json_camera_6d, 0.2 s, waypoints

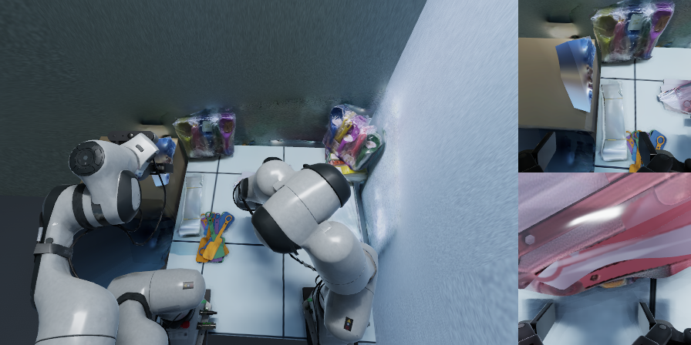R 52 156 1254, 1 53 85, 100 4 -4, 90. L -332 -7 882, -1 5 100, 100 -1 1, 90. Camera 1143, -1 -53 -85
{"right": {"position": [0.052, 0.156, 1.254], "rotation": [0.057, -0.846, 0.531, 0.998, 0.042, -0.039], "gripper": 0.090}, "left": {"position": [-0.332, -0.007, 0.882], "rotation": [-0.006, -0.999, 0.050, 1.000, -0.006, 0.008], "gripper": 0.090}}

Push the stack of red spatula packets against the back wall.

{"right": {"position": [0.054, 0.154, 1.249], "rotation": [0.056, -0.844, 0.534, 0.998, 0.038, -0.046], "gripper": 0.090}, "left": {"position": [-0.332, -0.007, 0.882], "rotation": [-0.006, -0.999, 0.050, 1.000, -0.006, 0.008], "gripper": 0.090}}
